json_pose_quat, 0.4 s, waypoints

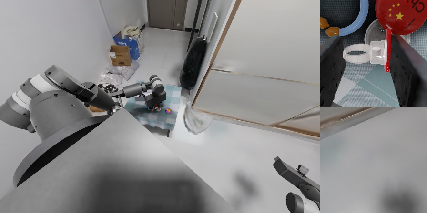R 626 -405 140, 76 -2 -65, -3 -100 1, 86. L 477 411 42, 0 0 -100, 94 -33 0, 31. Base. Head 42 56. Camera 129 52 792, 42 38 -83, 67 -74 0
{"right": {"position": [0.626, -0.405, 0.140], "rotation": [0.008, 0.909, -0.010, 0.416], "gripper": 0.086}, "left": {"position": [0.477, 0.411, 0.042], "rotation": [0.003, 0.816, 0.578, 0.000], "gripper": 0.031}, "base": [0.000, 0.000, 0.000], "head": [0.734, 0.976]}

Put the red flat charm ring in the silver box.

{"left": {"position": [0.510, 0.526, 0.140], "rotation": [0.001, 0.868, 0.495, 0.032], "gripper": 0.025}, "head": [0.732, 0.976]}
